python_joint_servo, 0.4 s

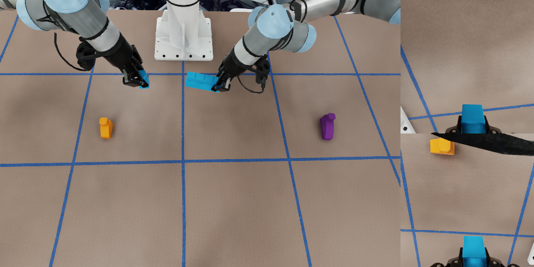R joints 36 -65 115 -81 122 161, 384 -126 201, -1 35 -94, -100 -2 0, 31. L joints -32 -114 -107 -113 -123 -159, 357 114 136, -7 -38 -92, 98 -19 0, 32. Camera 824 9 781, -39 6 -92, 4 100 5
right.servo_j([0.629, -1.137, 2.012, -1.405, 2.123, 2.812])
right.gripper.move(0.031)
left.servo_j([-0.560, -1.992, -1.870, -1.975, -2.141, -2.768])
left.gripper.move(0.032)

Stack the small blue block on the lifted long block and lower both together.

right.servo_j([0.645, -1.140, 2.013, -1.405, 2.129, 2.824])
right.gripper.move(0.000)
left.servo_j([-0.553, -2.065, -1.821, -1.973, -2.092, -2.889])
left.gripper.move(0.000)
